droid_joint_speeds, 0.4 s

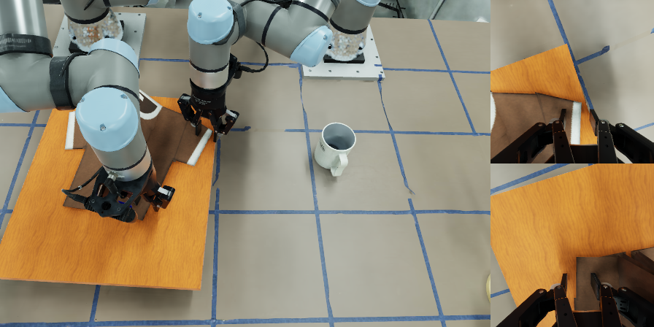R joints 99 -67 100 -124 -90 27, 568 -148 94, 0 0 -100, -31 -95 0, 43. L joints -123 -106 -115 -42 92 -191, 389 -28 90, 11 -4 -99, 38 93 0, 43. Camera 869 5 799, -49 7 -87, 2 100 7

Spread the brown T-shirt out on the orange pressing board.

[0.00, 0.00, 0.00, 0.00, 0.00, 0.00, 0.51, 0.00, 0.00, 0.00, 0.00, 0.00, 0.00, 0.51]
